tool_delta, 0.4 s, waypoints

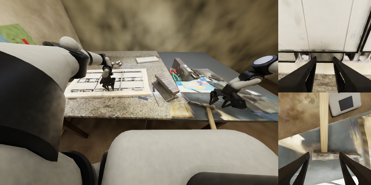R 480 398 281, -6 99 -16, -95 0 32, 64. L -233 437 464, -1 100 -1, 100 1 4, 37. Base. Camera 468, 0 72 70, 100 0 0

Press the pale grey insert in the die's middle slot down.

R500500500500500500501 L499505504498502500501 B500500500
